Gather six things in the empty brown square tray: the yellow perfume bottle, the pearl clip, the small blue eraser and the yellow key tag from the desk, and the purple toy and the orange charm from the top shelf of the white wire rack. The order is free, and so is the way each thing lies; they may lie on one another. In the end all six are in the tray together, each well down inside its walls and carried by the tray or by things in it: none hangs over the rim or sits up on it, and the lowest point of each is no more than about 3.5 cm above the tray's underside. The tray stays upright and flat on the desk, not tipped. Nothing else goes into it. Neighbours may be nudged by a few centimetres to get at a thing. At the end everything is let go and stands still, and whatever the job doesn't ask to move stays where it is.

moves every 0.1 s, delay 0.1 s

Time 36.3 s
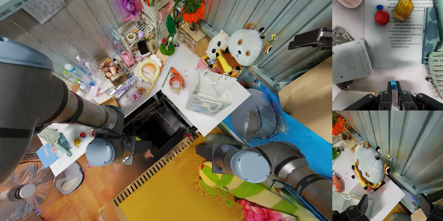C576 R598586318503588548600500492087 L341674281500600502430502429011

L598490535503468499490
L598492535503467499490
L598493535503467498490
L599494535503467498490
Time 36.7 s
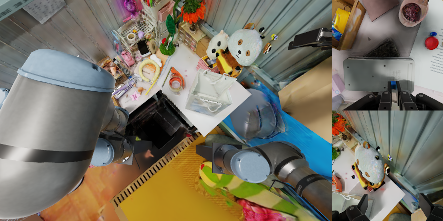C576 R598586318503588548600500492087 L364672290500600505452504412011

L599496535503468498490
L599498535503468498490
L594500533503469498490
L589503531503471498490
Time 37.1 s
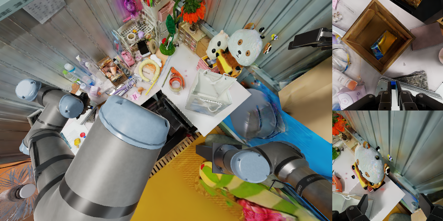C576 R598586318503588548600500492087 L388671299500600507477507403011

L574503525503476498490
L560503520503481498490
L540502513502487499490
L524501508501492499490
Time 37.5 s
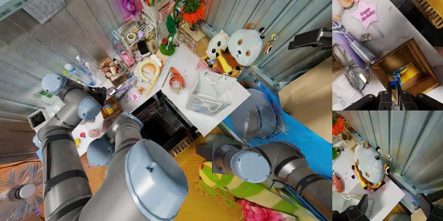C576 R598586318503588548600500492087 L405672305500600509497509400011

L513500504501496500490
L506500502
L503500501
hold
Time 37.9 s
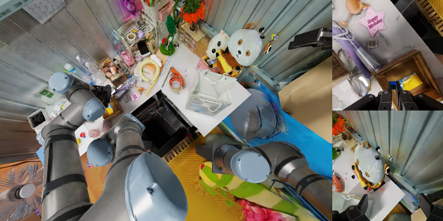C576 R598586318503588548600500492087 L408672306500600510501510400011

hold
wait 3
L500510499
L500520498
L500530498
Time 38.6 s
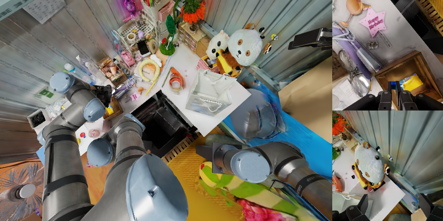C576 R598586318503588548600500492087 L408673306499599510500510401011

L500537498
L500537499
L500535499
L500530499
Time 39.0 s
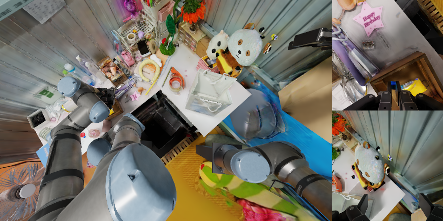C576 R598586318503588548600500492087 L408681306499599510500510401011

L500525499
L500518499500500499514
L500511499500500499506
L500507499500500499506
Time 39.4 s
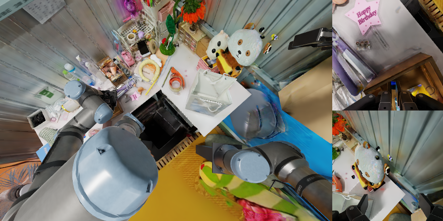C576 R598586318503588548600500492087 L408687306500599511500511401011

L500504500499499500506
L500502500499499500506
L500501500499499500495
hold
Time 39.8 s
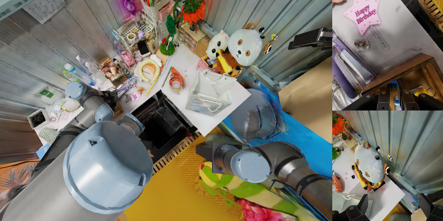C576 R598586318503588548600500492087 L408688306500600510501510401017

hold
hold
hold
hold
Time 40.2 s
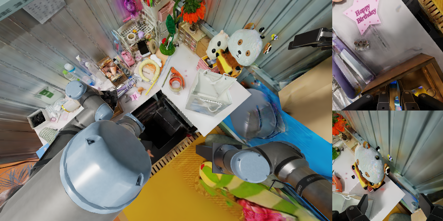C576 R598586318503588548600500492087 L408688306500600510501510400017

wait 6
L500487499
L499475498
L500460502501501500500
L502450505
L510443524501506502515
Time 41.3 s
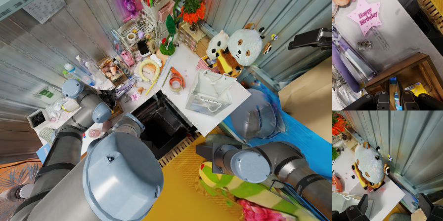C576 R598586318503588548600500492087 L408681306500599510501510401017

L519439541501510504515
L527439559502514505515
L533441571502517506515
L537444579502518507509
